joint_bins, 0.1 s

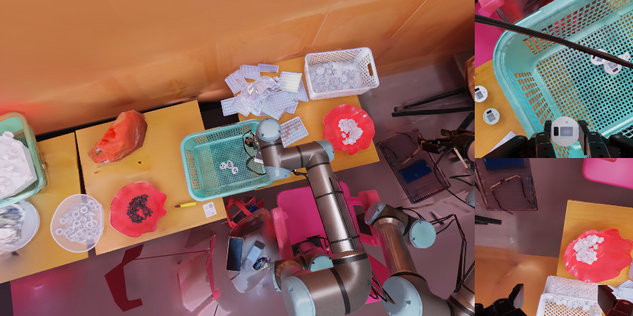R joints 45 -128 111 -94 -70 -42, 369 -267 311, 47 1 -88, -3 100 0, 87. L joints 84 -83 95 -102 -89 27, 546 302 139, 1 1 -100, 54 84 1, 35. Camera 369 457 1249, 15 -5 -99, -31 -95 0

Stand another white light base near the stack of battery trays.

128 128 128 128 128 128 255 118 125 134 125 128 142 1
